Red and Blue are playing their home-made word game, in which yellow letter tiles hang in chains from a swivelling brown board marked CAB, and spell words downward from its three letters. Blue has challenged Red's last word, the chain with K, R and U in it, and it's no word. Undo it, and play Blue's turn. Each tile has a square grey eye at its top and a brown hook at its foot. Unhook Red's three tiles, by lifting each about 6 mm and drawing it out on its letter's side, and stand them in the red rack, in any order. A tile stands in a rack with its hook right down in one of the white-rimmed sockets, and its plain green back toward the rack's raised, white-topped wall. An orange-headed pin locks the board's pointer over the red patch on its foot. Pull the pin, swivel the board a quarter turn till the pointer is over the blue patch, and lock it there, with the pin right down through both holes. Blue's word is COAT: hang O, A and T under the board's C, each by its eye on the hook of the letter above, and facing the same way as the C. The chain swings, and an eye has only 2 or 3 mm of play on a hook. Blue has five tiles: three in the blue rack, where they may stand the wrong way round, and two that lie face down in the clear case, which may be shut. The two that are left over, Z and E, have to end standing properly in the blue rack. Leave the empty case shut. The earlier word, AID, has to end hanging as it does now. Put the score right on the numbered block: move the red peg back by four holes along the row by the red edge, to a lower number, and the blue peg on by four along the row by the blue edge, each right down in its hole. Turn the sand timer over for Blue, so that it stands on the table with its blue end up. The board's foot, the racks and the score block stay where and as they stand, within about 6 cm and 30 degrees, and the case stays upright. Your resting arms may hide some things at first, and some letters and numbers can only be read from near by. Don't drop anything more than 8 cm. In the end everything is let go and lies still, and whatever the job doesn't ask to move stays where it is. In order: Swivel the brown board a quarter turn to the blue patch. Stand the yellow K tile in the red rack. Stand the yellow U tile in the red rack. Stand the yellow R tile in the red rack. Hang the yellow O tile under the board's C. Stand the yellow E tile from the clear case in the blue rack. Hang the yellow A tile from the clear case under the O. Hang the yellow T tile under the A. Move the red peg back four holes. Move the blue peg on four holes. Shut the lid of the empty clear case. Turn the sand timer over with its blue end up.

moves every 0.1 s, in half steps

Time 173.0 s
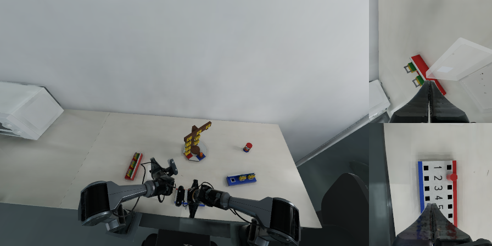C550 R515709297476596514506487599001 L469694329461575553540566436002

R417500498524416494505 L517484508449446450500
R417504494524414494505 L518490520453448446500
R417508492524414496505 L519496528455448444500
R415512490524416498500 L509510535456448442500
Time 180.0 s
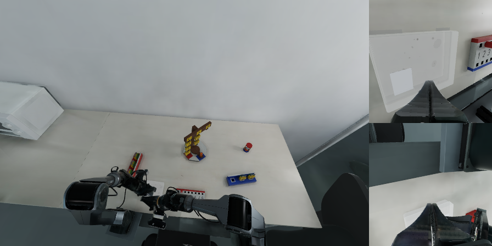C550 R470709287454588508413453514001 L467718302550586492585449488001

hold
L500502498
L500504498
L500504498
hold
L496488500
L494476501
L488460501
L482446506
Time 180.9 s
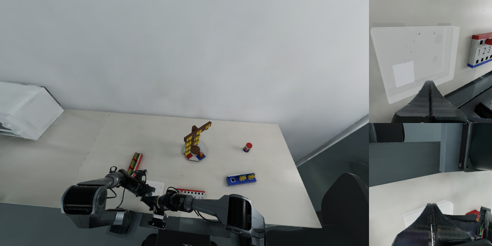C550 R470709287454588508413453514001 L465716301549587490586450489001

R523476512494510505500 L476428522510502499500
R544452522491520509500 L469416533518502500500
R567448550482538518540 L469404559543500506500
R577454573474556524540 L471398579561498512500
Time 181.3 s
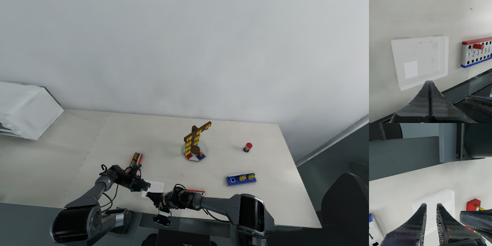C550 R478703291451587509417450526024 L460704307547588502587454484001

R583470591473568529540 L479392594576494513500
R583478599475572530527 L485390598582490513500
R588486602481576530514 L484386604583484510500
R592490604482578528500 L484378610587480506500
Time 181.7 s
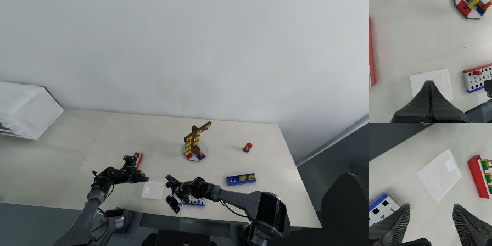C550 R493700305445581519441446560060 L457691321539583540591470473001

R602496603486578525500 L488370612587482504500
R610500602488580523500 L490364609585486504500
R619504595492580521500 L493372593575488505500
R623506591494580519500 L495380577565490506500
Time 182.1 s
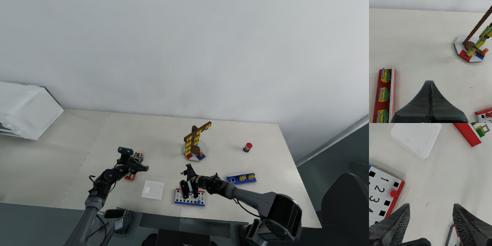C550 R511701320448577537478447582061 L455676337532562572595484472001

R629506586496580518500 L497402553551492505500
R632506582497580516500 L497420536539496504500
R636504576500580518500 L500440520526498502500
R637502572502582518500 L503454512518500500500
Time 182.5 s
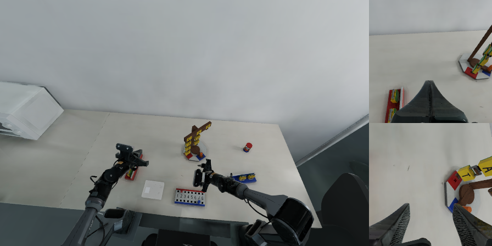C550 R532702332460574554518449584061 L454670342528551581596492472001

R635498570504582520500 L505460506512500499500
R635496568504580524500 L504462504512500499500
R629492566507576528500 L504464504510500497500
R621488565509574531500 L502464504510502499500
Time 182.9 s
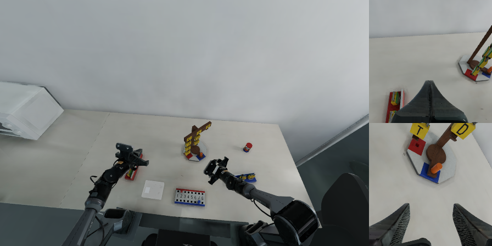C550 R553702342478570568558454567061 L454668342528550582596493472001

R613484570511572535500 L502472504508500499500
R611484572513572537500 L502484502
R611488574513572537500 L502494500
R612486578513572535500
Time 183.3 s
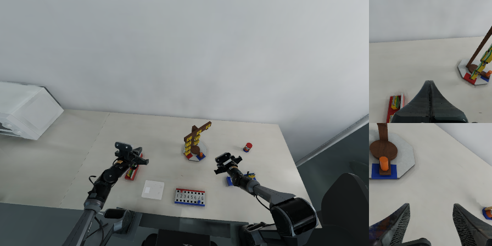C550 R571701352494564577587465535061 L455665343528547584596493472001

R616486582515572533500
R624488581515574533500
R633496572513576531500
R639502565513578531500
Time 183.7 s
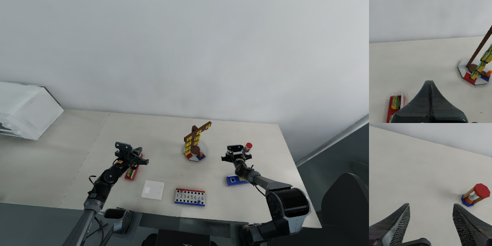C550 R590700364514560579598480497061 L455665343528547584596493472001

R638512555511576527500
R637518550510574525500
R620524539508562521500
R605526532506554518500
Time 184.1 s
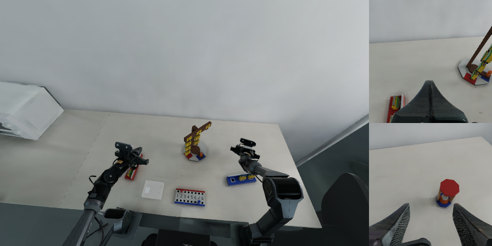C550 R609703372534560572592494461061 L455665343528547584596493472001

R577524525505536510500
R554520521503524506500
R535512513502514500500
R523506508502510500500
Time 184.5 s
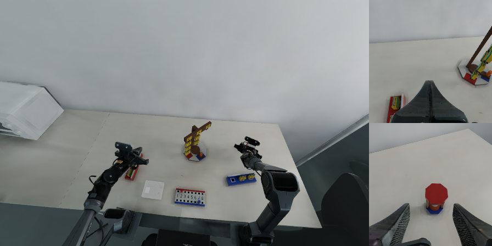C550 R616706374539561568587498451061 L455665343528547584596493472001

R516502503502508500500
R516500503502506498500
R516500503502506498500
R516500503502506498500
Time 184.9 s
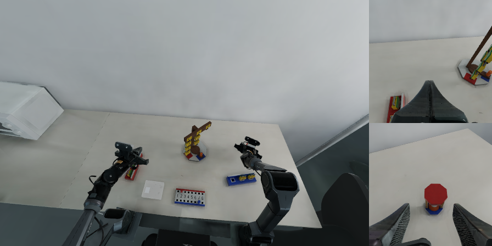C550 R616707374540561568587498451061 L455665343528547584596493472001

R514500503502506500500
R508500501
hold
hold
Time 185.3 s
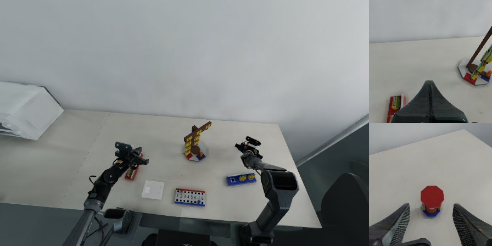C550 R618707375542561568586498449061 L455665343528547584596493472001

hold
hold
R507506507502498500500
R516514517
R518518522502496498500
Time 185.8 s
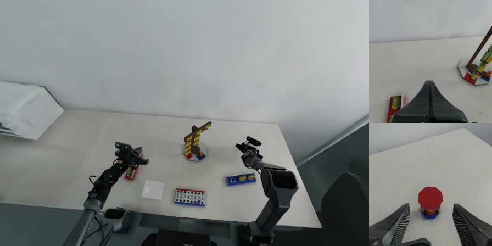C550 R619708376542561568585499448061 L455665343528547584596493472001

R516518525502494496500
R512518525502494498500
R513516527
R510514523
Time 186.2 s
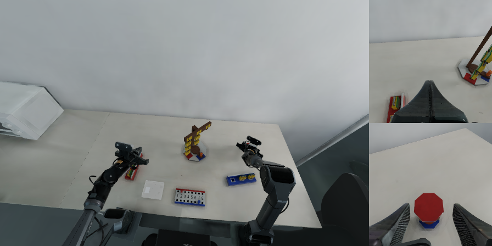C550 R622712380542560569586499449061 L455665343528547584596493472001

R508514521
R503510514
R499504508
R496500502
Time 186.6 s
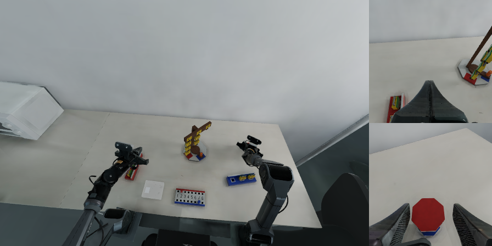C550 R623713381542559569586499449061 L455665343528547584596493472001

R496500502
R496500502
R496500500
R496500500
R496502500
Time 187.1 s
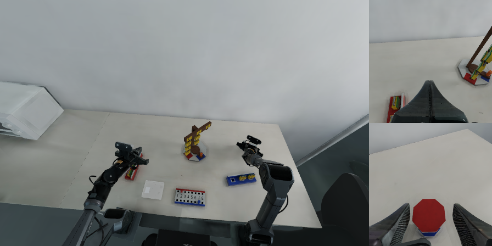C550 R623713382541559569586499450061 L455665343528547584596493472001

hold
hold
hold
hold
